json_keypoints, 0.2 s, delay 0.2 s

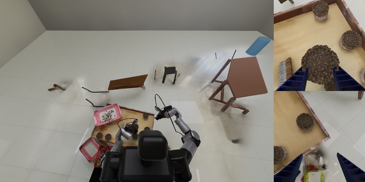R 500 -199 151, 35 35 -87, 70 -71 0, 82. L 367 66 121, 50 -36 -79, -58 -82 0, 50. Camera -54 62 1333, 62 -1 -79, -1 -100 1
{"right": {"points": [457.9, -240.3, 255.6, 464.0, -162.2, 151.3, 536.1, -234.9, 151.3]}, "left": {"points": [307.5, 108.7, 215.8, 347.2, 37.5, 121.1, 387.4, 94.2, 120.9]}}

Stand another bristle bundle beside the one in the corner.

{"right": {"points": [458.1, -240.2, 255.8, 463.7, -161.6, 151.5, 536.6, -235.4, 151.4]}, "left": {"points": [346.5, 65.4, 204.4, 392.8, 1.8, 109.4, 423.8, 49.4, 109.6]}}
